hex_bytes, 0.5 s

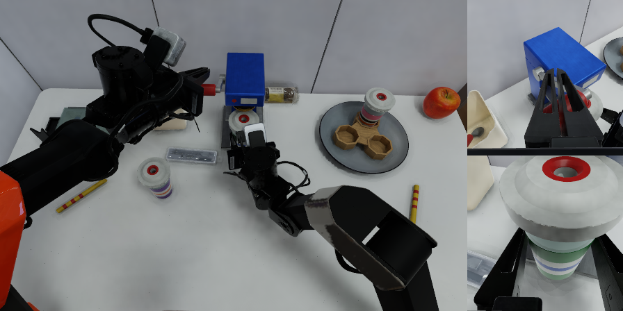R 23 582 399, -23 23 95, 97 1 23, 52. L -53 388 401, 58 26 77, 80 0 -60, 3. Camera 656, 0 86 50, 100 0 0

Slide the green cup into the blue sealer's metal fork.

82782A890800800800E12800800800800800800FA1
